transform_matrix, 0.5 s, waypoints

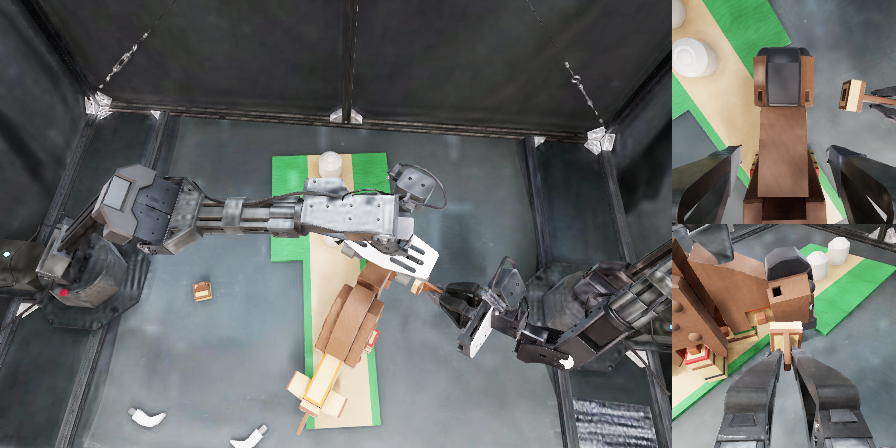R -7 -181 110, 48 81 -34, 82 -55 -15, 5. L 9 -76 185, 16 -7 -99, -41 -91 0, 62. Camera -260 -17 867, 44 2 -90, 8 -100 1
right matrix: 0.310 0.819 0.483 -0.007 0.201 -0.553 0.809 -0.181 0.929 -0.153 -0.336 0.110; gripper: 0.005
left matrix: 0.896 -0.415 0.158 0.009 -0.409 -0.910 -0.068 -0.076 0.172 -0.004 -0.985 0.185; gripper: 0.062

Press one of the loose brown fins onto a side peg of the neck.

right matrix: 0.133 0.899 0.418 -0.017 0.234 -0.438 0.868 -0.170 0.963 -0.017 -0.269 0.106; gripper: 0.000
left matrix: 0.894 -0.420 0.159 0.008 -0.413 -0.908 -0.073 -0.076 0.175 -0.001 -0.985 0.189
